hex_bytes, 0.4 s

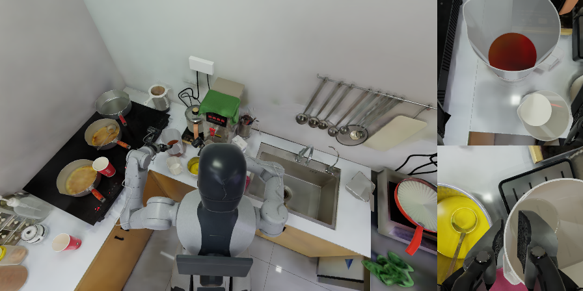R -68 1176 631, -40 80 45, 65 -9 75, 12. L -317 1057 632, 24 60 77, 95 0 -30, 121. Camera 1314, 2 86 50, 100 -3 0

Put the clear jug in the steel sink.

82B7E57857F57FD808FFF800800800800800800000
